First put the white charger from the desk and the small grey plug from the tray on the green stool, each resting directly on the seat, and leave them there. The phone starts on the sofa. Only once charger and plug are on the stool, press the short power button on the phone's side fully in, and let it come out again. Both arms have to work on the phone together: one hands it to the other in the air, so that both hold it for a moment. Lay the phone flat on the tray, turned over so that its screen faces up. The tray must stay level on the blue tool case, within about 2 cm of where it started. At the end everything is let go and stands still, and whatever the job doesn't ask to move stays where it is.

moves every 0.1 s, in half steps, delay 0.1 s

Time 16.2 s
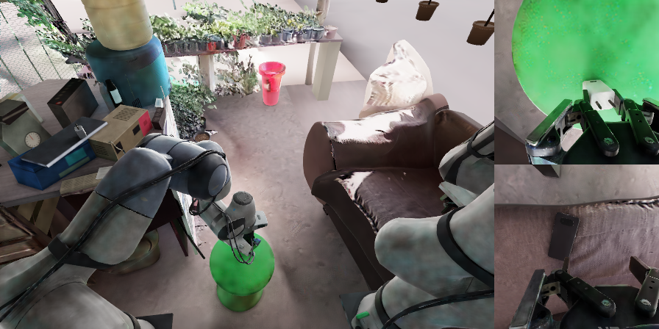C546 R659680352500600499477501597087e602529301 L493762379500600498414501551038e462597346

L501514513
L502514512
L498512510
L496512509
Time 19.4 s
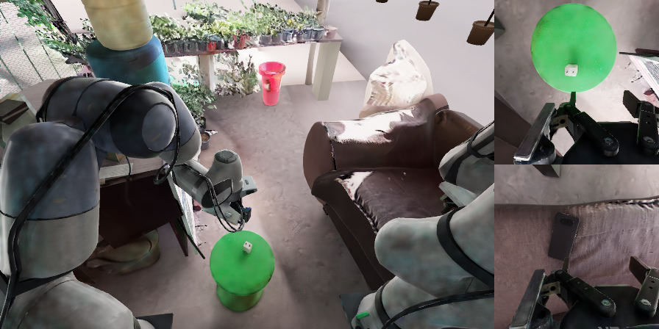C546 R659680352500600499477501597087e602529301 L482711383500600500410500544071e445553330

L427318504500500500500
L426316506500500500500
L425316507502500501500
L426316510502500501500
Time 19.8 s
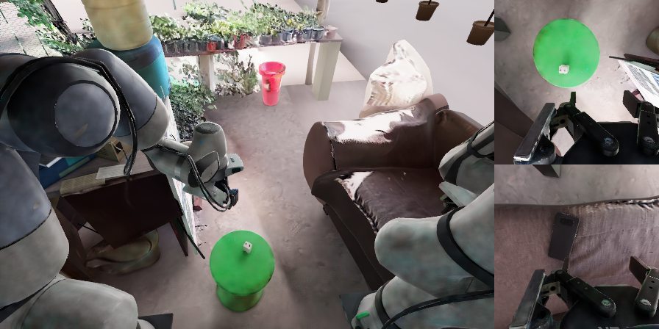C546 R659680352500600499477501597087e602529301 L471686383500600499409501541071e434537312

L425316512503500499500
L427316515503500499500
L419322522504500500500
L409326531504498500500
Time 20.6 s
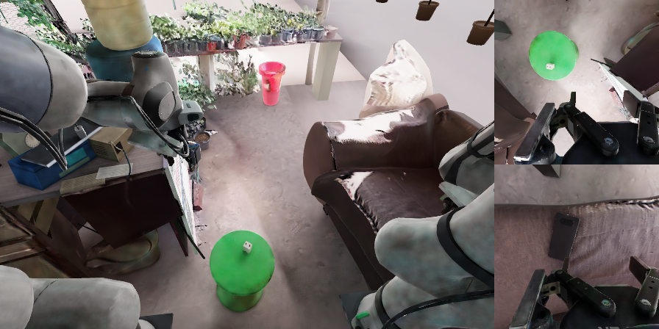C546 R659680352500600499477501597087e602529301 L445638385500600500406500534071e428527276

L344408592500498500494
L333428597500498500494
L326448604499500502492
L318466612498500506500
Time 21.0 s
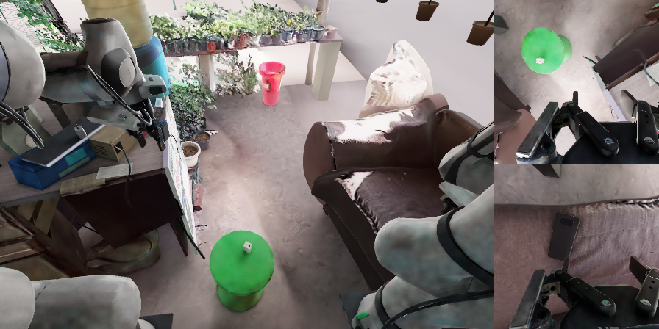C546 R659680352500600499477501597087e602529301 L424625393503600502405502530065e425527276

L314476617495502507500
L311482618495502507500
L309482619495502507495
L305482617495500507495
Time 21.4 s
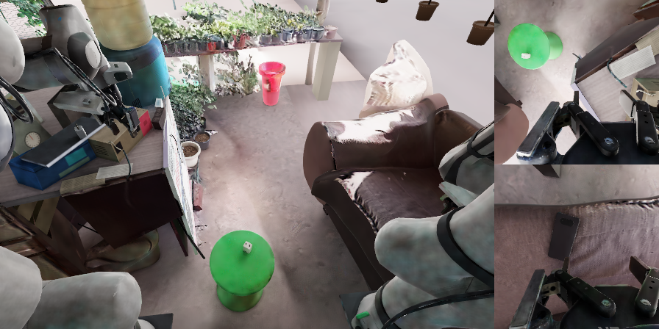C546 R659680352500600499477501597087e602529301 L401621404504600502404503528063e421528288

L302480614494500508493
L302482614495500507500
L306492609495502507500
L310506604495502507500
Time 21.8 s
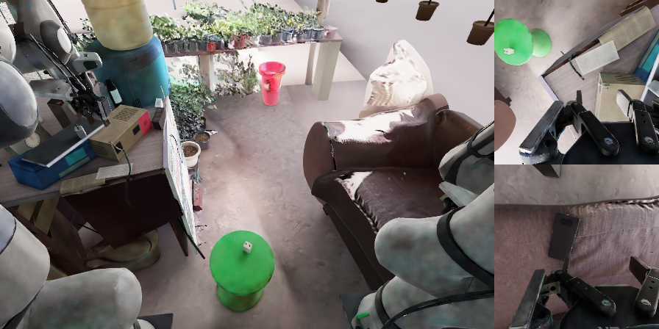C546 R659680352500600499477501597087e602529301 L376619416503600502403502525056e414533303

L328534594496502505500
L344556586
L375564571
L397562559
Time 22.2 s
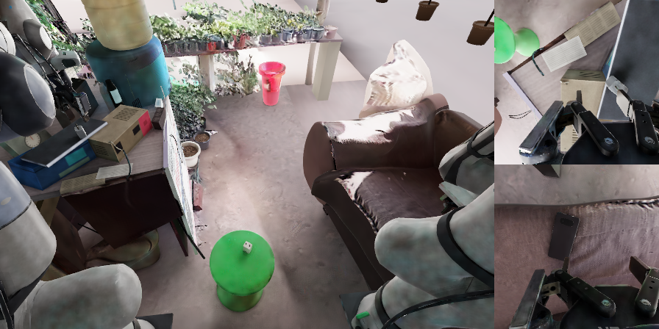C546 R660680352500600499477501597087e602529301 L354623426501600501403501523056e406541317

L427540543
L450516531
L465500522
L470494515
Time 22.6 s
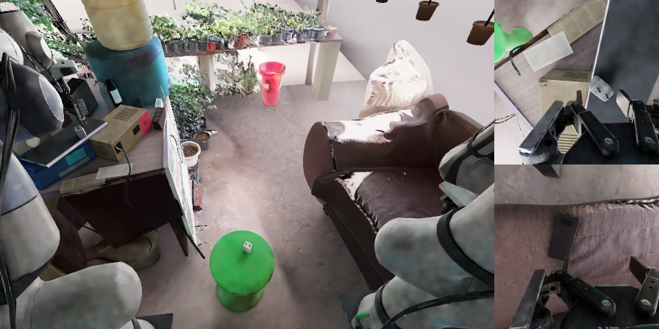C546 R660680352500600499477501597087e602529301 L347630430501600500403501523056e401548325

L470494514
L471498512
L473500512
L476498516
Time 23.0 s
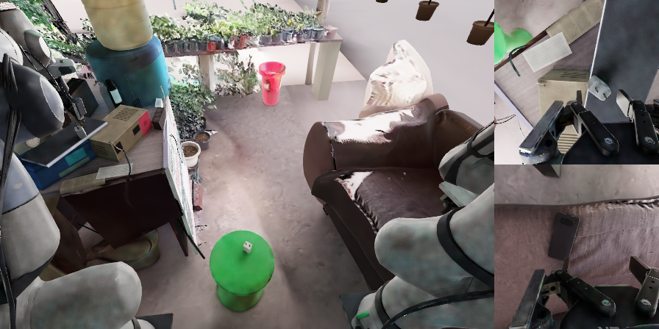C546 R660680352500600499477501597087e602529301 L346630430501600499403502525056e401549325

L485494515
L493492512
L500490506
L502492501
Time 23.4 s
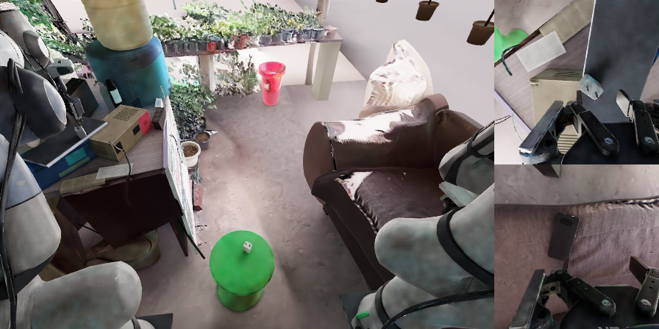C546 R660680352500600499477501597087e602529301 L343630432501600499403501526056e399551327

L503496497
L504498495
L504500495
L504500495
L504500495
L504500495
L504500495
L504500495
L504500495
L504500495
L504500495
L502500494
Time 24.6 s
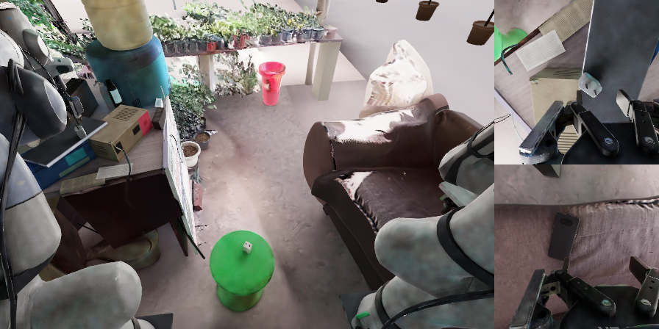C546 R660680352500600499477501597087e602529301 L343629433501600500403501526056e399551327

L502498496
hold
hold
hold
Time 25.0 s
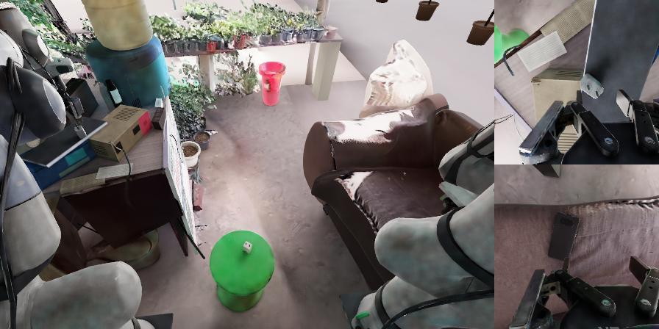C546 R660680352500600499477501597087e602529301 L344629432501600499403501526056e400550327

hold
L498502504
L498502504502508501500
L499502502502518501500
L501502503502534501500
L501502503502546501500
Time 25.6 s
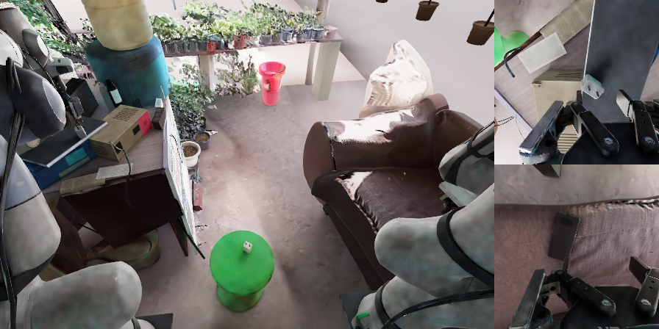C546 R660680352500600499477501597087e602529301 L344629432501600499405501530056e400550327

L503500503502554501505
L502500501502560501505
L500498500502562501507
L496498498501562503500
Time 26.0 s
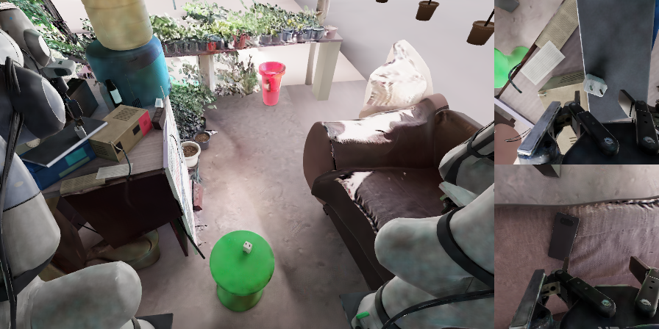C546 R660680352500600499477501597087e602529301 L346629432502600499416502554061e400550326

L493498497501556503505
L491498496500550504500
L491500496500536504500
L489502495500526504500
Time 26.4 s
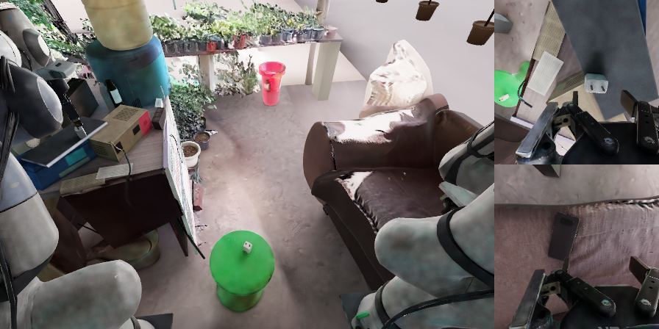C546 R660680352500600499477501597087e602529301 L347629432503600500433502574066e399550326

L489506495500516504500
L486510496500510506500
L486522496500506506500
L486532498500506506500
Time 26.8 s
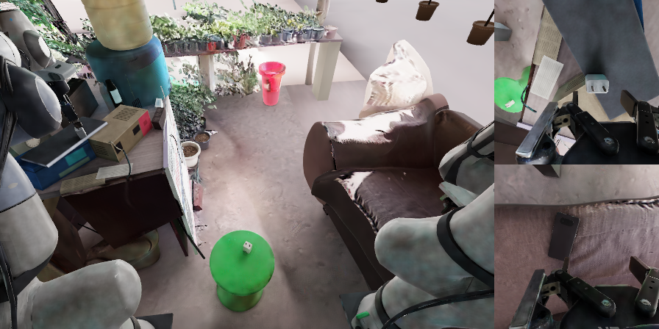C546 R660680352500600499477501597087e602529301 L347630432503600500439502579066e399549325

L487540499500504504500
L487546499500504504500
L487544501500504504500
L486540503500504504500
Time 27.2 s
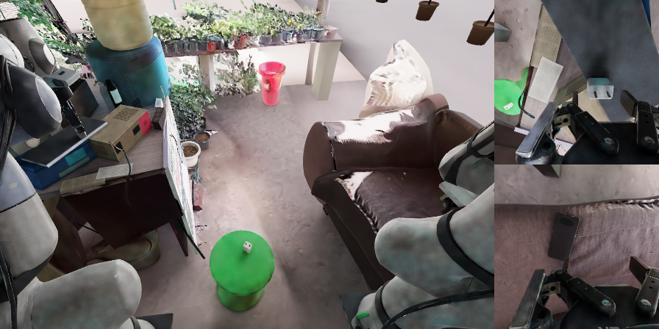C546 R660680352500600499477501597087e602529301 L347635431502600500439502579066e399549325

L485528505500504504500
L484518506500504504500
L484510506500504504500
L482506507500504504500
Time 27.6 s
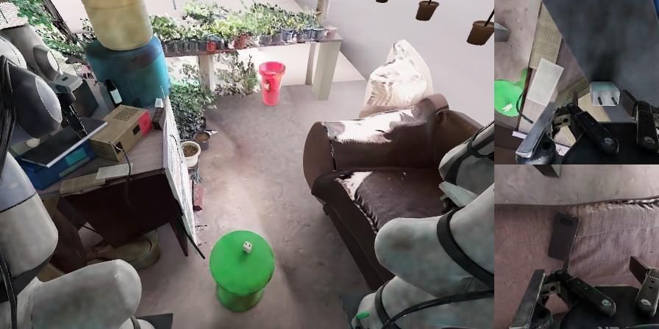C546 R660680352500600499477501597087e602529301 L347639431502600500439502579066e399549325

L484506506
L489506506
L493504506
L495500507
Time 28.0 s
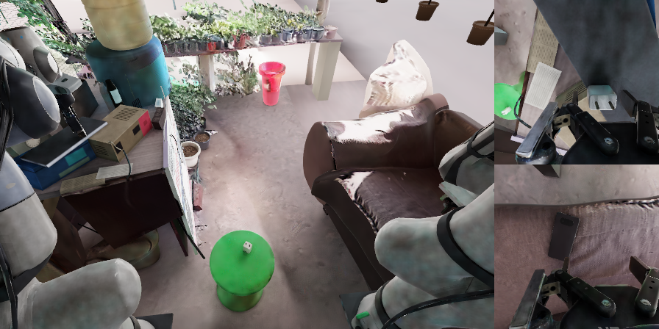C546 R660680352500600499477501597087e602529301 L346640431501600500440501580066e398550325

L498498506
L498496506
L498496504
hold
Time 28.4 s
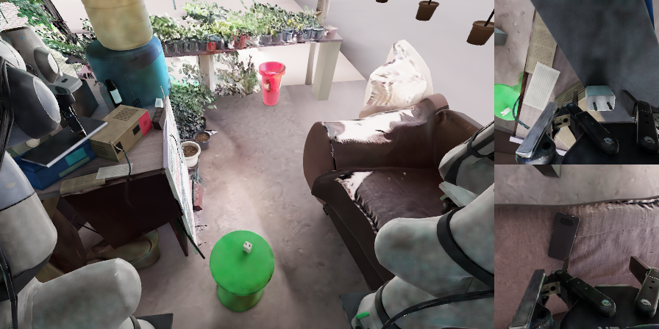C546 R660680352500600499477501597087e602529301 L345640431500600500440500580066e398550326

hold
hold
hold
hold
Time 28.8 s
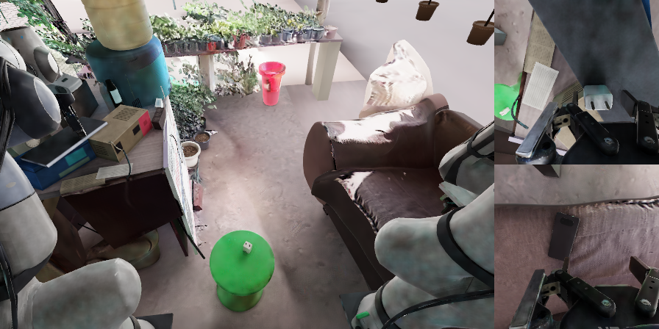C546 R660680352500600499477501597087e602529301 L345640432500600500440500580066e398550326

hold
hold
hold
hold
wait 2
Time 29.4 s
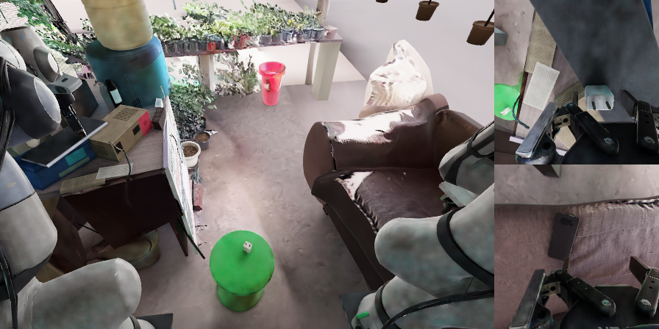C546 R660680352500600499477501597087e602529301 L345640432501600500440501580066e398551326

L500500500500500500460
L500500500500500500460
L500500500500500500460
L500500500500500500460
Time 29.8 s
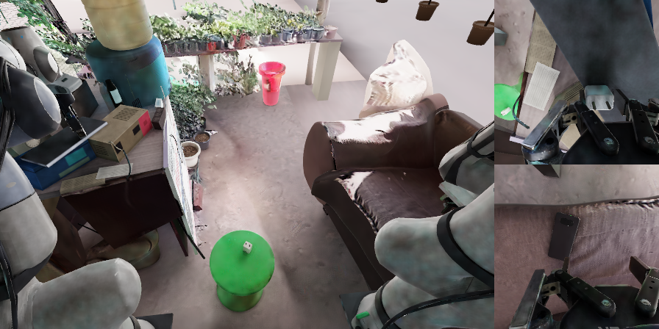C546 R660680352500600499477501597087e602529301 L345640432501600500440501580042e398551326

L500500500500500500464
L500502500500500500464
L500500500500500500464
hold
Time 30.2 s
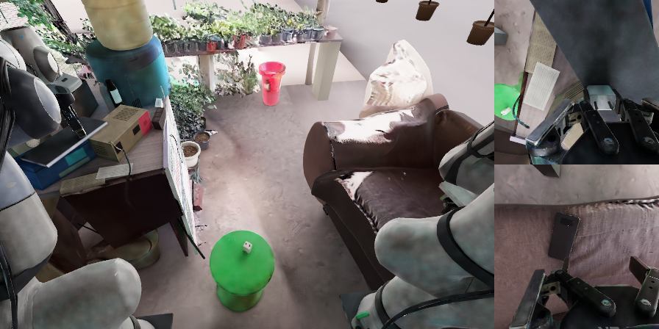C546 R660680352500600499477501597087e602529301 L345640432501600500440501580037e398551326

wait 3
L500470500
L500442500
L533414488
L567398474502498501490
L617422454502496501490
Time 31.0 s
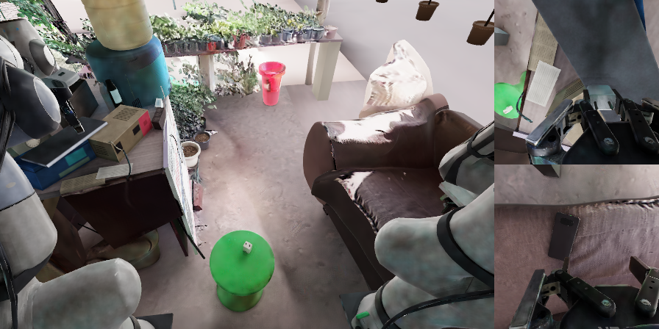C546 R660680352500600499477501597087e602529301 L346634432501600499441501580037e399549325

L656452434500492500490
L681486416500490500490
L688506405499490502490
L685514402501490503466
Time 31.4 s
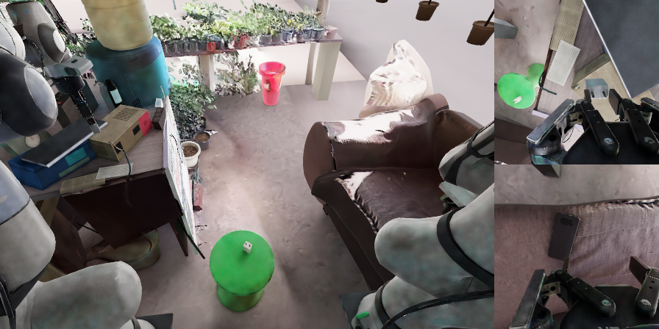C546 R660680352500600499477501597087e602529301 L366625427502600499440502580030e407541317

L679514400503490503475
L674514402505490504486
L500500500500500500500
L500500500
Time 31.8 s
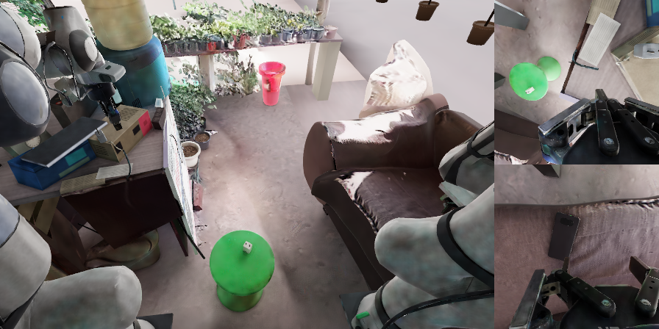C546 R660680352500600499477501597087e602529301 L393626417502600497438503579000e416533305

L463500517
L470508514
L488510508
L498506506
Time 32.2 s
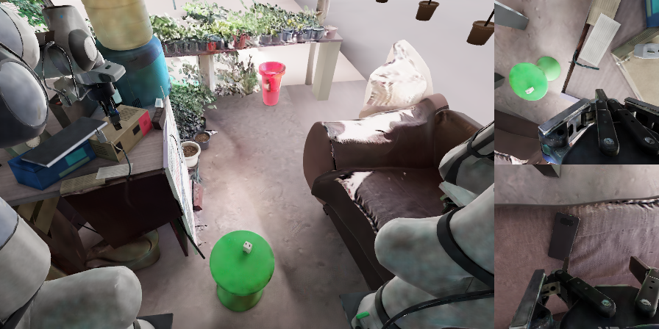C546 R660680352500600499477501597087e602529301 L391626418502600498438503578000e416533305

hold
hold
hold
hold
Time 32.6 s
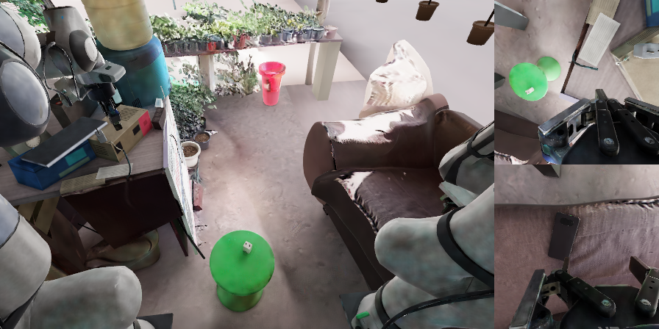C546 R660680352500600499477501597087e602529301 L390626418502600498438503579000e416533306

hold
hold
L479504509500498500514
L456506516500498500514
L424510526502496501535
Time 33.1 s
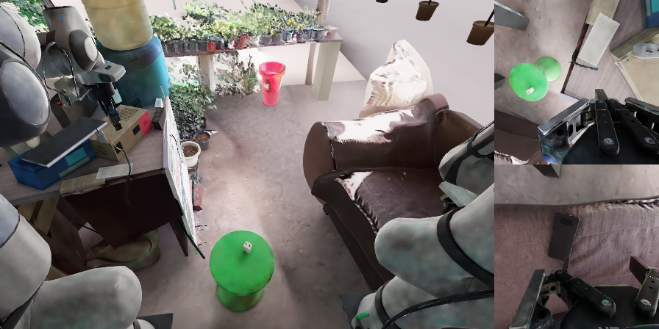C546 R660680352500600499477501597087e602529301 L390626419502600498438503579007e415534306

L398512535502496501523
L385514541501496503540
L384516544501496503528
L405514540501498503528
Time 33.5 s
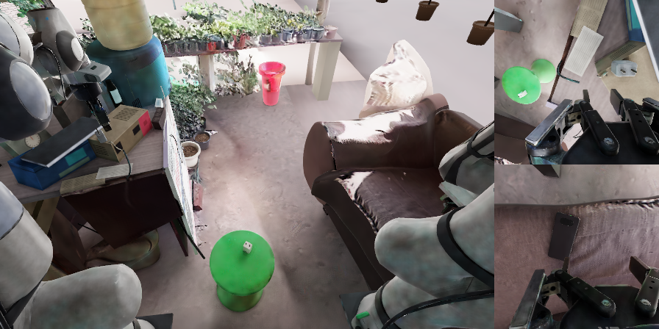C546 R660680352500600499477501597087e602529301 L376628423502600499437502578044e411536311

L424510535501498503516
L457504525501498503510
L479500515
L493496506
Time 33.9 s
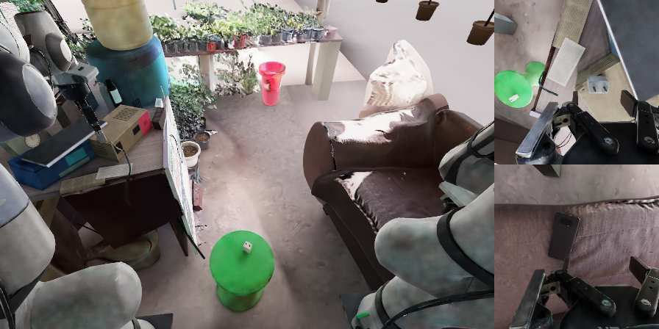C546 R660680352500600499477501597087e602529301 L365630427501600500436501577066e407541317

L497494501
L498494499
L498496499
hold
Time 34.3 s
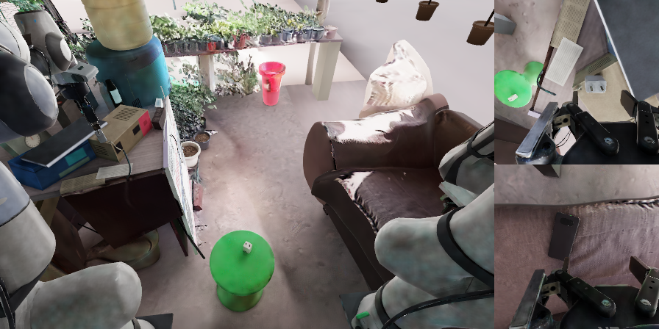C546 R660680352500600499477501597087e602529301 L364630428501600500436501577066e407541318

hold
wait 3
L501516498
L501534498
L503552499
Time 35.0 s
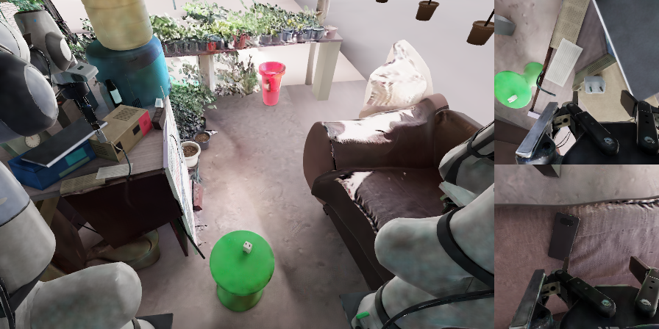C546 R660680352500600499477501597087e602529301 L364630428500600499436501577066e407541318

L503566499
L501566503
L501558503
L501548503
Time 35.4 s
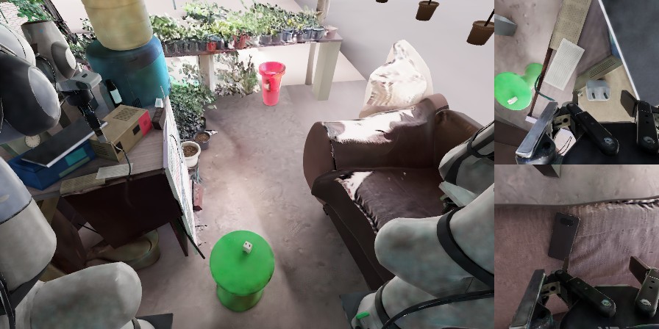C546 R660680352500600499477501597087e602529301 L364637428501600498436502577066e406543319

L502540501
L502528501
L502518501
L502512501
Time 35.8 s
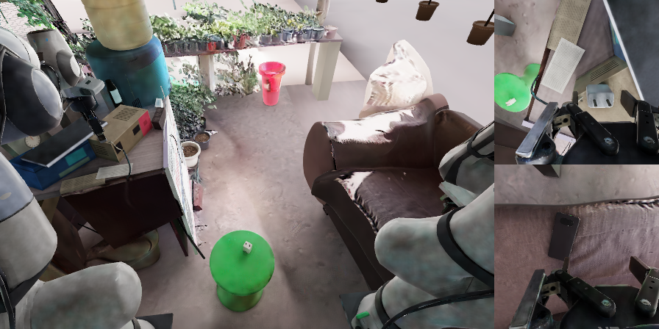C546 R660680352500600499477501597087e602529301 L364641428501600498436502577066e405544321

L502510501
L502510501
L502510501
L503508499
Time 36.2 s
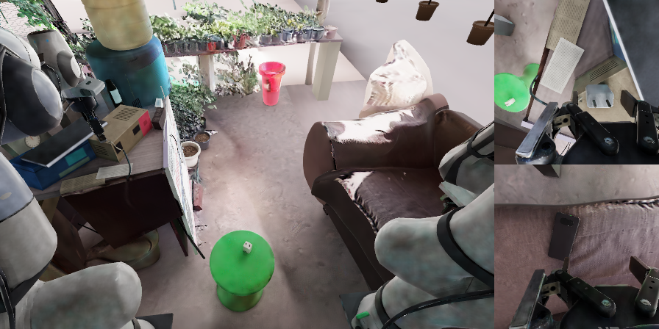C546 R660680352500600499477501597087e602529301 L364642428501600498436502577066e405544321

L502504496
L502500494
L502496494
L502494496
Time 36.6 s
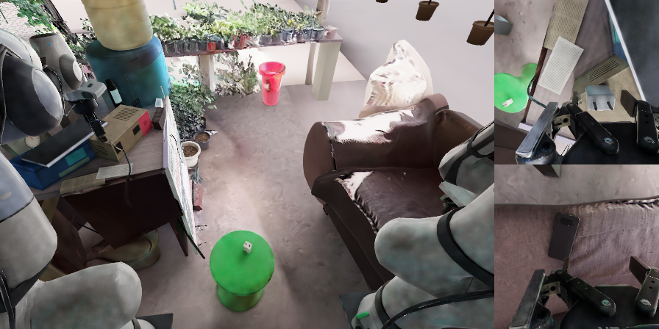C546 R660680352500600499477501597087e602529301 L364644428500600499436501577066e406544321

L502492496
L502494496
hold
hold
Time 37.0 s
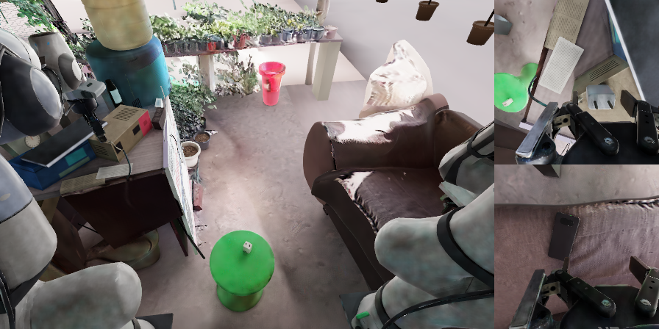C546 R660680352500600499477501597087e602529301 L364643428500600500436500577066e406543320

hold
hold
hold
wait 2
L499500502500498500460
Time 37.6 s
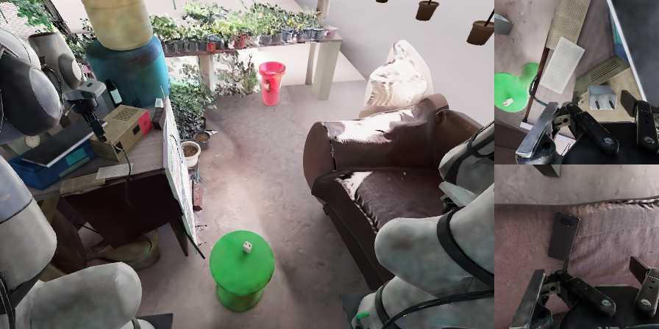C546 R660680352500600499477501597087e602529301 L364643427500600500436500577066e406543320

L499500502500498500460
L499500502500500500460
L499500502500500500460
L497502501500500500464
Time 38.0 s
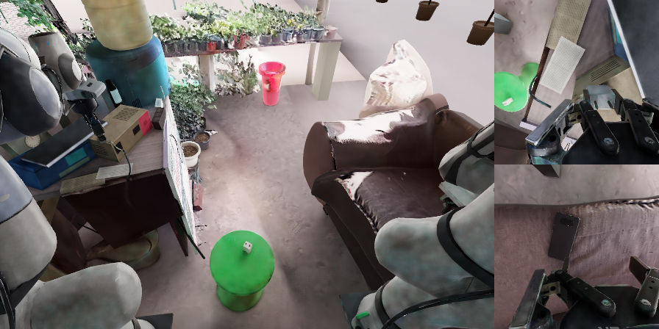C546 R660680352500600499477501597087e602529301 L364642428500600500435500576037e406543320

L497502501498500499464
L499502502498500499464
hold
hold
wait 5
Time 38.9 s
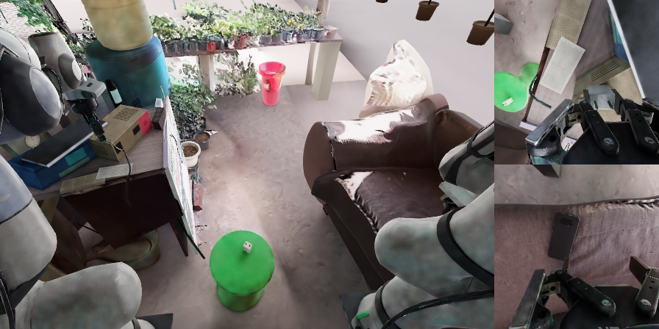C546 R660680352500600499477501597087e602529301 L364643427500600500435500576037e406543320

hold
hold
hold
hold
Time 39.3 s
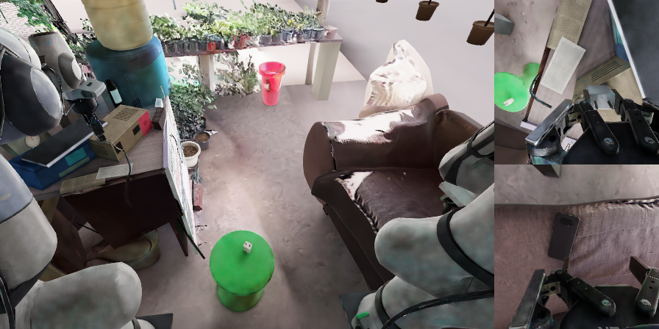C546 R660680352500600499477501597087e602529301 L364642427500600499435501576037e406543320

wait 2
L499474502
L499444502
L529416488
L560394476503498499490
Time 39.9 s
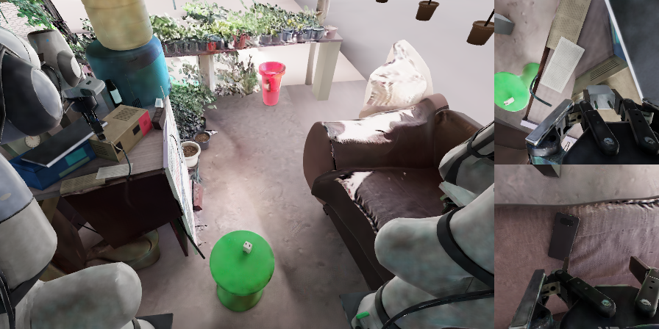C546 R660680352500600499477501597087e602529301 L364640428500600499435501576037e406543320

L608416450503496499490
L647442430502494501490
L670474411502494501490
L680496398500494500490
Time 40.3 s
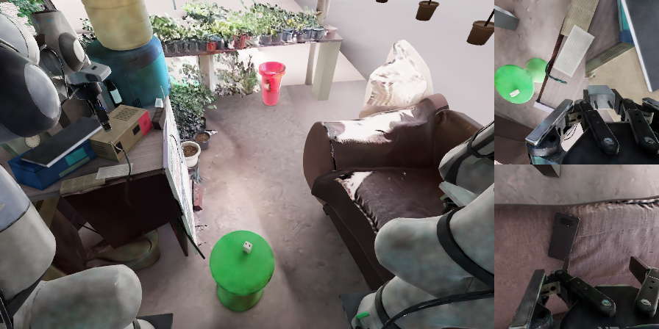C546 R660680352500600499477501597087e602529301 L377629426501600499434501575037e411538314

L674504396504494502490
L665506396506494502490
L663506397506492502490
L660504398506492502490
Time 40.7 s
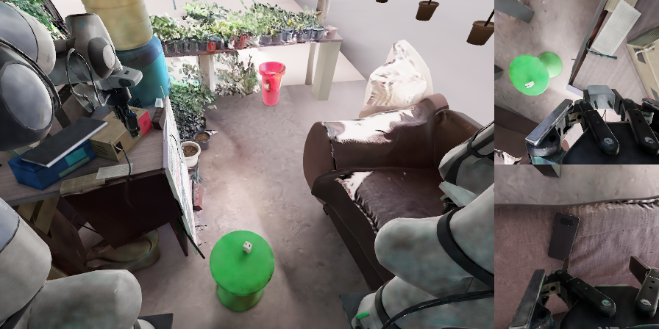C546 R660680352500600499477501597087e602529301 L404630416501600497432503573037e419532303

L661504401506492500490
L660506403508492501490
L658520404509492499490
L656532403507492499490
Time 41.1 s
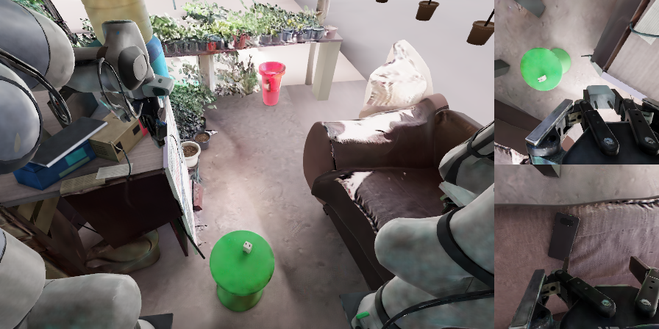C546 R660680352500600499477501597087e602529301 L429632405500600496429502571037e425529293

L644556405507492499490
L633576406507490499490
L613602411506490496490
L599620414506490496490
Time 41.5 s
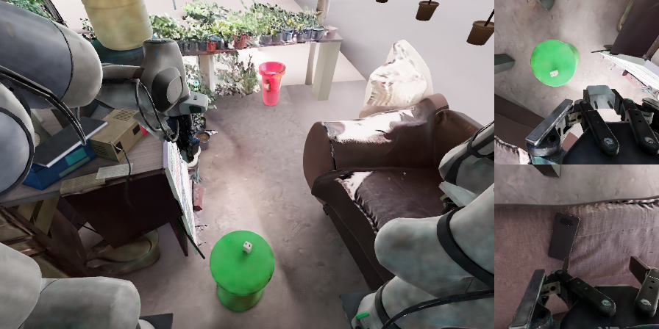C546 R660680352500600499477501597087e602529301 L452640394499600497427501569037e429528288

L577638422506490496490
L563652429503490497490
L549664436503490497490
L539670443503492499490
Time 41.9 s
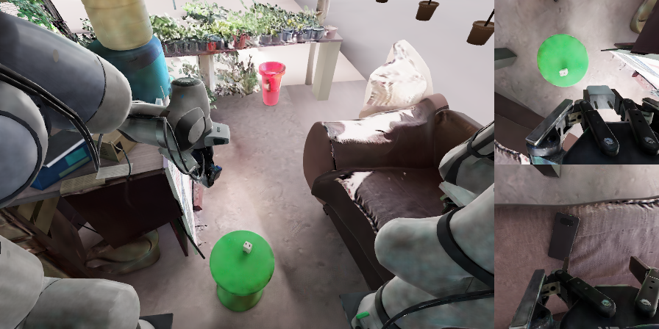C546 R660680352500600499477501597087e602529301 L465660383500600499424501565037e431529292

L535674448503494499490
L537672448503494499490
L539672449501494498490
L539670449502494496490
